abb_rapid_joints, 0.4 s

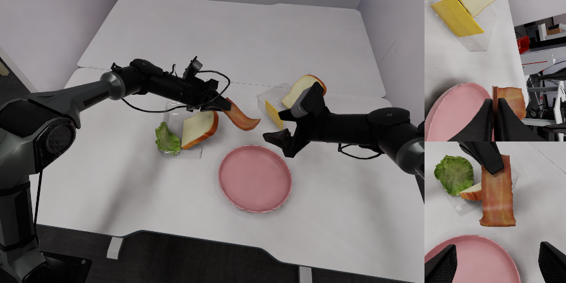R joints 1 96 -61 65 52 -102, 377 -148 199, 36 73 -58, 89 -45 -1, 71. L joints -15 126 -95 -75 58 34, 440 -20 181, 11 -89 -44, -24 -45 86, 3. Camera 6 -50 674, 54 8 -84, 15 -99 0
T_ROB_R: MoveAbsJ [1.2,96.2,-61.1,64.7,52.1,-101.9], vmax, fine, tool0;
T_ROB_R: g_MoveTo 71.2;
T_ROB_L: MoveAbsJ [-14.7,126.2,-95.2,-74.9,58.3,33.6], vmax, fine, tool0;
T_ROB_L: g_MoveTo 3.4;

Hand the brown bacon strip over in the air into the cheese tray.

T_ROB_R: MoveAbsJ [4.5,99.3,-62.7,65.5,48.9,-101.3], vmax, fine, tool0;
T_ROB_R: g_MoveTo 70.3;
T_ROB_L: MoveAbsJ [-14.7,126.2,-95.2,-74.9,58.3,33.7], vmax, fine, tool0;
T_ROB_L: g_MoveTo 0.0;
